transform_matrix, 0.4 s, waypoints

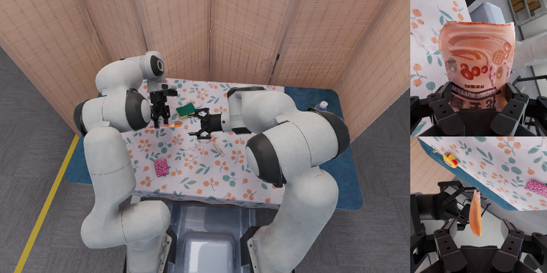R 453 98 205, 10 93 -34, -84 -11 -54, 65. L 473 234 162, -81 -13 -57, -58 34 74, 74. Camera -136 12 1105, 51 2 -86, 3 -100 0
right matrix: 0.539 -0.836 0.101 0.453 -0.340 -0.106 0.935 0.098 -0.771 -0.538 -0.341 0.205; gripper: 0.065
left matrix: -0.099 -0.579 -0.809 0.473 -0.931 0.340 -0.130 0.234 0.351 0.741 -0.573 0.162; gripper: 0.074

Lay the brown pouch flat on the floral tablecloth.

right matrix: 0.535 -0.837 0.110 0.459 -0.349 -0.101 0.932 0.116 -0.769 -0.537 -0.346 0.201
left matrix: -0.111 -0.529 -0.841 0.478 -0.932 0.350 -0.097 0.249 0.346 0.773 -0.532 0.156; gripper: 0.064
